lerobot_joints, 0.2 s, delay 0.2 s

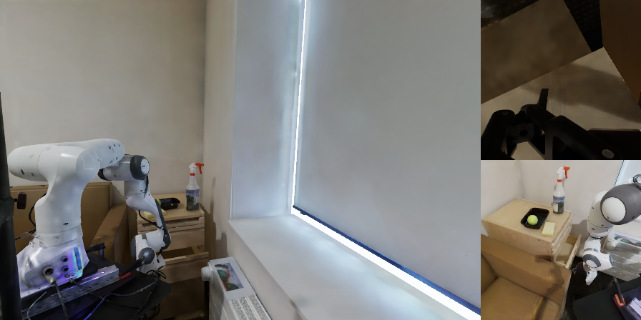R joints 21 87 -6 -94 144 135 -147, 467 174 -293, 41 51 -76, -47 83 30, 89. Camera -369 -813 534, 88 46 -13, 46 -88 3
{"j1.pos": 20.9, "j2.pos": 86.5, "j3.pos": -5.8, "j4.pos": -94.0, "j5.pos": 144.1, "j6.pos": 135.4, "j7.pos": -147.3, "grip.pos": 100}

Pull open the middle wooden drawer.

{"j1.pos": 19.2, "j2.pos": 84.9, "j3.pos": -10.2, "j4.pos": -100.5, "j5.pos": 146.3, "j6.pos": 130.3, "j7.pos": -150.1, "grip.pos": 100}
